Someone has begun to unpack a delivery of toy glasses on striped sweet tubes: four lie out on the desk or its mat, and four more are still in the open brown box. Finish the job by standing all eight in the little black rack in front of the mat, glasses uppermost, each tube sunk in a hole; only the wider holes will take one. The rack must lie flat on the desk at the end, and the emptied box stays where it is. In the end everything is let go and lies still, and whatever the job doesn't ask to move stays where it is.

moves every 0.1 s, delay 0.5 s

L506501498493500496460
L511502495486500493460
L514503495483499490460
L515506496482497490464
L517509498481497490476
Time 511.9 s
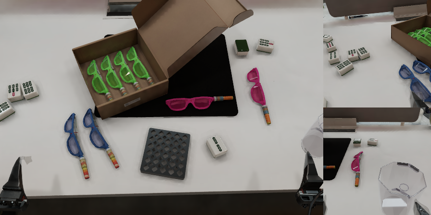C559 R578618293503523597600495498088 L424620293500522597600505499088

L518509500482496490490
L520510503482495490500
L521511505482495490500
L522511508482495491500
L524512510481495491500
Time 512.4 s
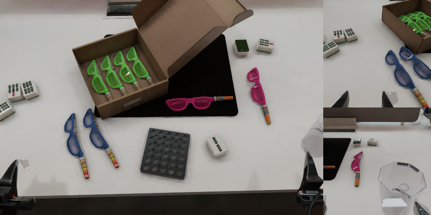C559 R578618293503523597600495498088 L431622292504544590600494498027

L525512512481496492500
L526512512481496492500
L525511512481496492500
L524511511481496491500
L522510509480496492500
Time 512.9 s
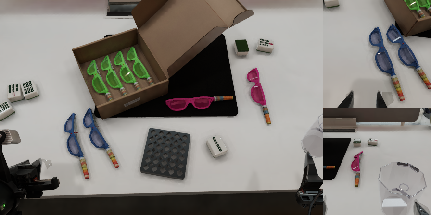C559 R578618293503523597600495498088 L441627294508569572598481507021

L521509508480496492500
L519508506480496492500
L518508504480495492500
L516507501479495492500
L515505498480495493500
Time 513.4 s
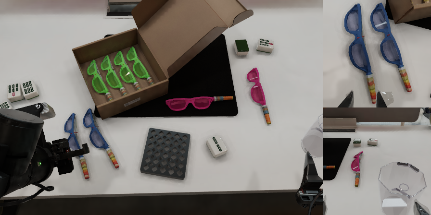C559 R578618293503523597600495498088 L453632301514586549595474520021

L509503496486496495500
L508502495488496496500
L507502495488496496500
L508502495487496495500
L505500495490497496500
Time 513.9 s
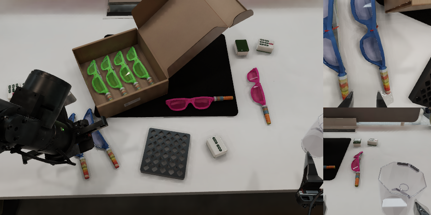C559 R578618293503523597600495498088 L461636306522595523589471534021

L505500495490497497500
L506500494489496496500
L507501493488495496500
L504500494491497497500
L502498495495499498500
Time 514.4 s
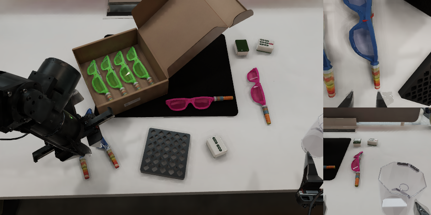C559 R578618293503523597600495498088 L465637306528596507585472544021

L500498496
L500498496
L500498497
L500498497
L500498498
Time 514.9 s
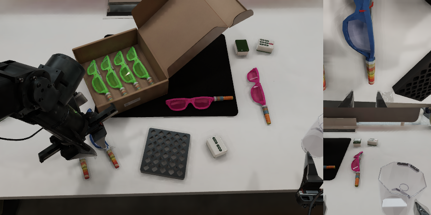C559 R578618293503523597600495498088 L468638305532595497582474551021

hold
hold
hold
hold
L503507501
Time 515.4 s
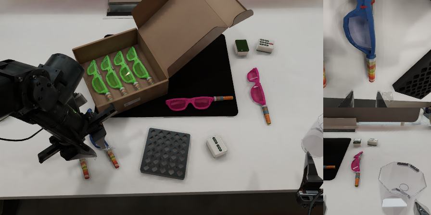C559 R578618293503523597600495498088 L468638304533594496582474552021

L507515501
L509520502499500500500
L508519502
L505513502
L504511501499500499500
L504511501
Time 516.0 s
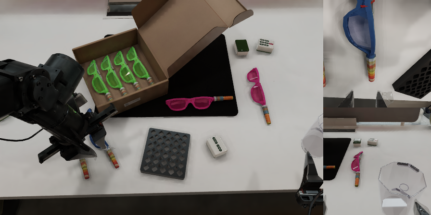C559 R578618293503523597600495498088 L468638305533594495581474552021

L504511500
L502508500
L502507500
L502509500
L502508500499501500500
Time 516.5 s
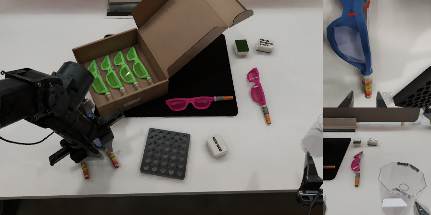C559 R578618293503523597600495498088 L471645305533594494581474552021

L502507500
L502506500
L502504500
L502504500
L502504500
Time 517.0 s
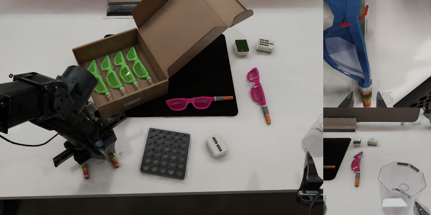C559 R578618293503523597600495498088 L471648306534594494581474552021

L502504500
L502504500
L502504500
L502504500
L502504500
R495497499494499501460 L502502500500500500479
R490494498488498502460 L502500501500500500479
R489490499485498502460 L501499501500500500490
R490492501483499502466 L501499500500500500491
R491495505481499502478 L497493498507503498491
R492495508481499502491 L494488496514507497491
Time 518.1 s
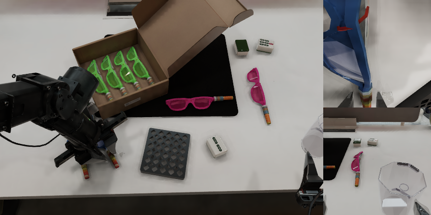C559 R578618293503524597600495498082 L472649306534594493581475553016

R493496512480498502500 L492484497518510496491
R493497516479498503500 L492484500520511496491
R494499521479498503500 L491487500520511496491
R496500524479498502500 L493488501520511496491
R497502528479498501500 L495489502520512496491
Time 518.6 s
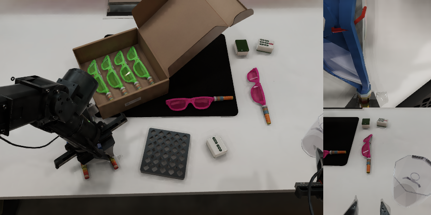C559 R573614294498549587600497504023 L471648305535594495582472550010

R498503530479498501500 L497489502519514496491
R500506531478498501500 L499489502519515495491
R501507532478498501500 L500490503519515495491
R501510531478498501500 L502491503518515495491
R500512529478498501500 L503492504518516496491
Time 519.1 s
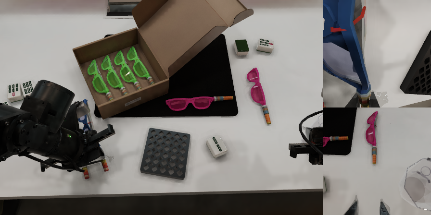C559 R570613305495575566600501506022 L468642302542590515586455526010

R500516525477499502500 L504492504518517496491
R500518522477499502500 L504492505518517496491
R501522516477498502500 L506492505518517496491
R500523512477498503500 L507492504517517496491
R500524506479498503500 L508492504517517496491
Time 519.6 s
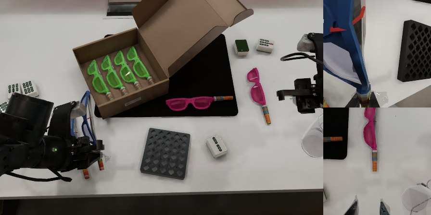C559 R569615323493593537600504507022 L467639301552581527585447495009

R499523501481499503500 L508493505517518496491
R499519497484499503500 L509494504517518496491
R499517496486499503500 L510494504517518496491
R499513494488499503500 L511493504517518496491
R499511494490499503500 L511493504517518496491
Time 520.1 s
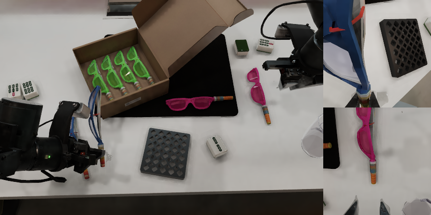C559 R569625336491600504599508507022 L468637302564571531576447462009

R499504493493499502500 L512491505517518496491
R499500494496500501500 L512491505517517496491
R499497495 L513491504517517496491
R499497496 L513492503518517495491
R499497496 L514492503518517495491
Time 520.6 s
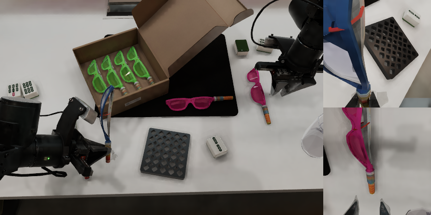C559 R569635339488598484599513506022 L472636303575561527560456434009

R500498495 L515492503518517495491
R500499496 L516492502518517494491
R499499498 L516493501518517494491
R500499499 L516494501518516493491
L516494501519515493491
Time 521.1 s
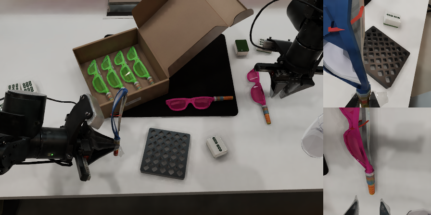C559 R569636338488597481599513505022 L476634305583551520539471413010

L516496500519515492491
L516497500519515492491
L510497500513510494491
L509497499511508494491
L510498499511508494491
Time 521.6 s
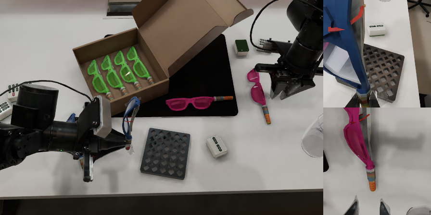C559 R569636337487597479599514505022 L482633307590542511516492402010

L510499499511508494491
L507498499509507495491
L506499500508506496491
L507500499508507495491
L508501498509507495491
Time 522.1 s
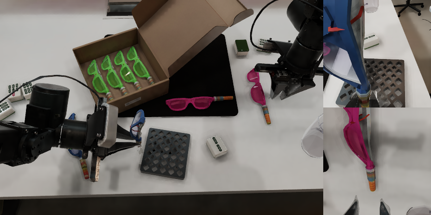C559 R569636337487597479599514505022 L487634307594533504500512401010

L505499498507505496491
L503497499504503497491
L502497499502502498491
L501497499
L501497499
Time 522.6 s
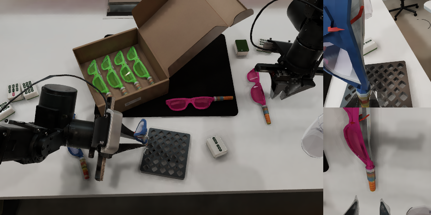C559 R569636337487597479599514505022 L490636307596528499492523403010

L501497499
L501498499
hold
hold
hold
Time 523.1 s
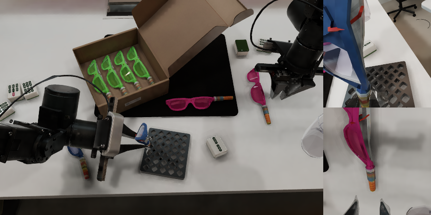C559 R569636337487597479599514505022 L491636307596526497490527404010

hold
L507501501
L514502502
L522504504
L527506507
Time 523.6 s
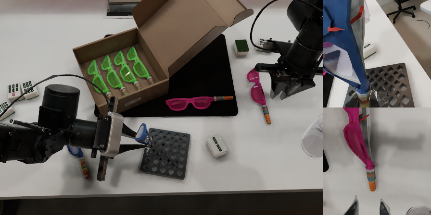C559 R569636337487597479599514505022 L491636307597525497489528405010

L518505507
L515504507
L515504508
L518505507
L511504505
L508503505
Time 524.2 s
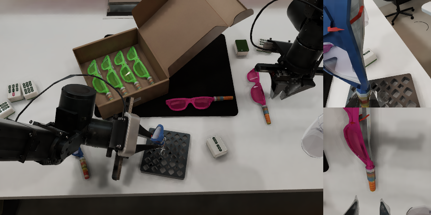C559 R569636337487597479599514505022 L500637307597524494487529405010

L508503505
L509503506
L508503505
L507502505
L507503505
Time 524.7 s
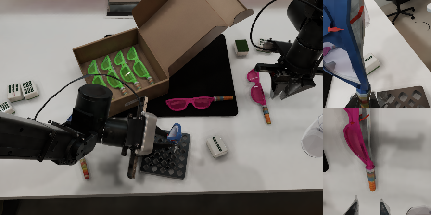C559 R569636337487597479599514505022 L507638309597525494487529405010

L508503505
L505502504
L502501504
L500501504
L500501504
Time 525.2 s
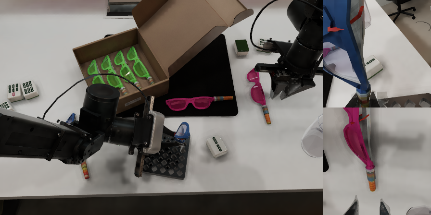C559 R569636337487597479599514505022 L510639310597525495487529405010

L500501504
L500501504
L500501503
L500501502
hold
hold
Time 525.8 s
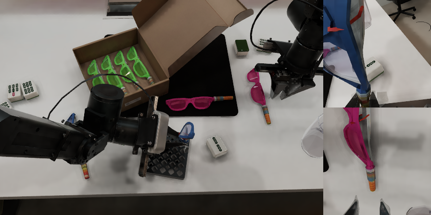C559 R569636337487597479599514505022 L512639310597525495488528405010

hold
hold
R498512499498498500500 L500503500
R496524499495497500500 L500505500
R496528500494496500500 L500507500
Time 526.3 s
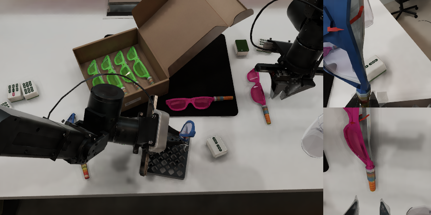C559 R569636337487597479599514505022 L512640311597525496489528405010

R496524500495496500500 L500507500
R497516500497497500500 L500505498
R498515499497498499500 L499502497
R499514500498498499500 L499501495
R499512500498498499500 L499501495
R500508501 L499500495
R500506500 L499498495
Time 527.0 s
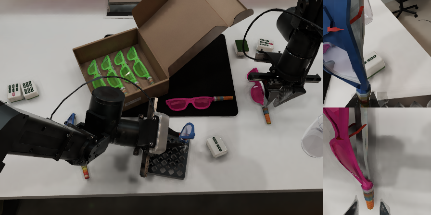C559 R568645337488595472599515508022 L512642311597525497489528405010

R500505500 L499498495
R500505500 L499498495
R501505500 L499500498497500501491
R500505500 L500502500494500501491
R500505500 L501503504488500503491
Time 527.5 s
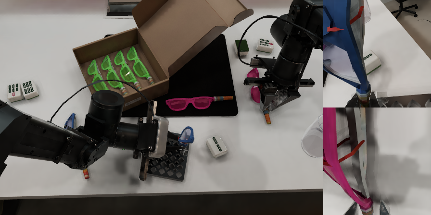C559 R567649337488594469598515509022 L512643309597526497489528405010

R500505500 L501503505484500504491
R501504500 L500503501487501503491
R500504499 L499503500487501502491
R500504500 L500503502485501502491
R500504500 L500501502487501502491
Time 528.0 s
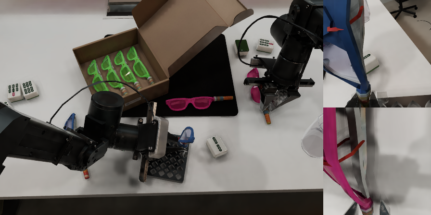C559 R567649337488595469598515509022 L512643309596526496489524404010

R500504500 L500501502490501504491
R500504500 L501501502492501505491
R500504500 L500502500495501504491
R500504500 L499503498497501502491
R500504500 L499502498
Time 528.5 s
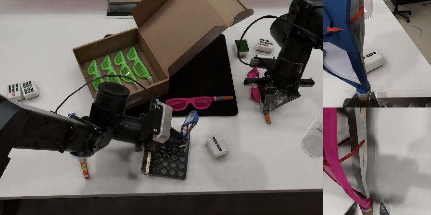C559 R567649337489595470599515509022 L512644312595529492490505401010

R500504500
R500504500
R500504500
R500504500
R500504500
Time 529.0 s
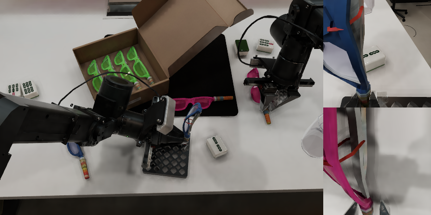C559 R567649337489595470599515509022 L513644313594532489490496401010

R501504500
R500504500
R500504500
R500502500500499500478 L500499500500500500519
R500500500500499500478 L500499500500500500519
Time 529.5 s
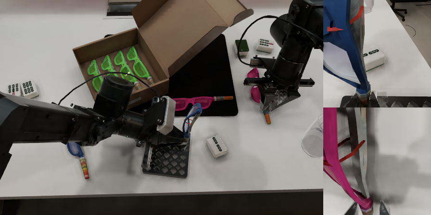C559 R567649337489595470599515509022 L513644313594533489490495401010

R499499500500499500490 L499499500500500500515
R499499499499499500491 L498499500
R494493502505497504492 L492497501
R490486504511494507492 L486495502
R485481507516492510492 L483492498496494504500
R483479510520492511492 L483491492492489508500
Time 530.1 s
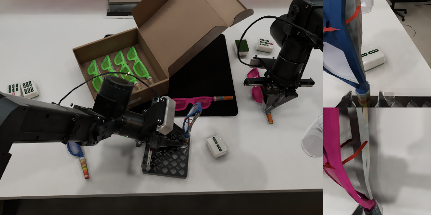C559 R567649337489595470599514509010 L513644313594533488489495401026

R483481507521492511492 L484491492489485511500
R483482505521493511492 L484493494488484512500
R483483503522493510492 L483496494487483512500
R483484502522493510492 L482497494487483513500
R483484500523494510492 L481498495487483513500
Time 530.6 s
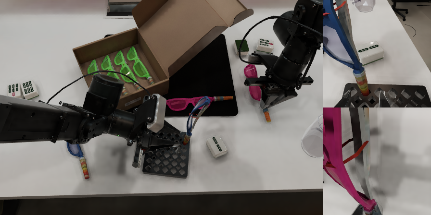C559 R564646337483596480596521518010 L507642312593534491493492401027

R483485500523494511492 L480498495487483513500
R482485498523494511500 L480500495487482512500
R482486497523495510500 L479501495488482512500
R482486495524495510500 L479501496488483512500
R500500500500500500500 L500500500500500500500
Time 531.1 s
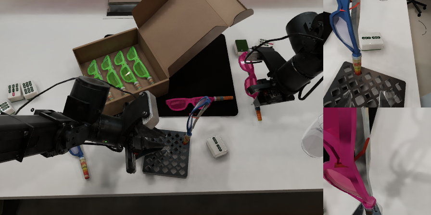C559 R557640335468595505589528535005 L500637308587549504518476405027

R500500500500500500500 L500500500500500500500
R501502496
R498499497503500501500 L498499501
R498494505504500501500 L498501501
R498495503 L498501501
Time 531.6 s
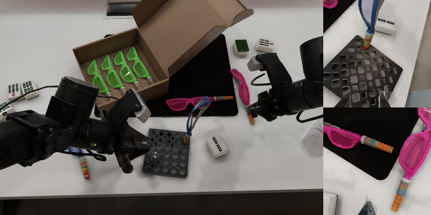C559 R551636330454584528583529549000 L493635306577563513543465416027

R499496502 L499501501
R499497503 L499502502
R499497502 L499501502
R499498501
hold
